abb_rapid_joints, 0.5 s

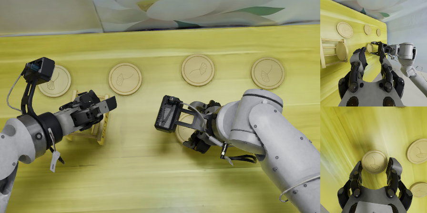R joints -52 -64 45 -82 -54 -35 63, 433 -84 35, 14 41 -90, 94 -34 -1, 73. L joints 73 -67 -76 -104 13 16 -57, 454 89 201, 45 -73 -51, -9 -61 79, 35. Camera 223 -6 1163, 23 -1 -97, -4 -100 0
T_ROB_R: MoveAbsJ [-52.1,-63.7,44.8,-81.9,-53.6,-34.6,63.3], vmax, fine, tool0;
T_ROB_R: g_MoveTo 72.7;
T_ROB_L: MoveAbsJ [73.4,-66.7,-76.2,-103.8,12.8,16.1,-57.0], vmax, fine, tool0;
T_ROB_L: g_MoveTo 35.1;

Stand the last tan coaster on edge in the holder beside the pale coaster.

T_ROB_R: MoveAbsJ [-54.9,-63.2,52.0,-86.8,-45.5,-38.0,51.3], vmax, fine, tool0;
T_ROB_R: g_MoveTo 58.5;
T_ROB_L: g_MoveTo 36.0;
